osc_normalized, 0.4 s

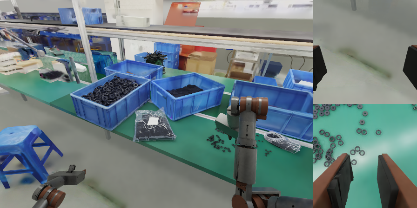R 656 -364 124, 32 -38 -87, -76 -65 0, 23. L 665 462 -161, 74 1 -67, 2 -100 0, 72. Base. Camera 144 2 633, 85 0 -53, 0 -100 0

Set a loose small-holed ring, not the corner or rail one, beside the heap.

[0.078, -0.064, -0.042, 0.066, 0.061, 0.021, 0.38, 0.000, 0.000, 0.000, 0.000, 0.000, 0.000, -1.00, 0.000, 0.001, 0.002]
